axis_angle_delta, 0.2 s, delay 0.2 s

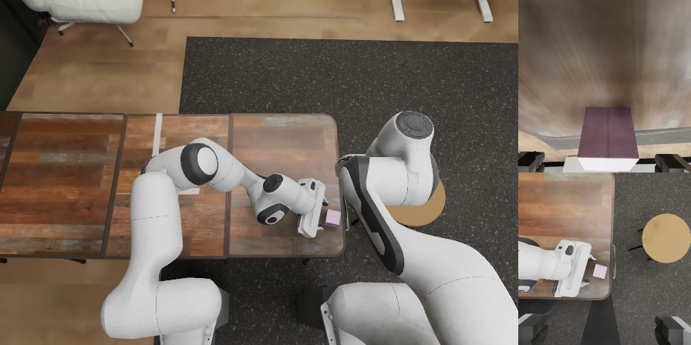R 325 -251 444, 0 -1 -100, 2 -100 1, 78. L 316 -196 61, -18 -68 -71, 97 -25 -1, 78. Camera 0 50 1314, 36 -1 -93, 1 -100 1

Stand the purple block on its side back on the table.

left position: -0.5 -4.1 -3.9; rotation: -0.70 -0.47 0.54 0.8; gripper: 7.8
